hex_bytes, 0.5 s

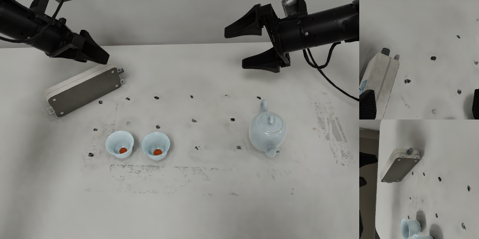R 115 386 446, -87 45 19, 48 87 13, 100. L -183 398 440, 64 74 21, 70 -45 -55, 78. Camera 533, -1 82 58, 100 1 0

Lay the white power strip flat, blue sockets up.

8008008008008008000007717157B28B97778BF3B2
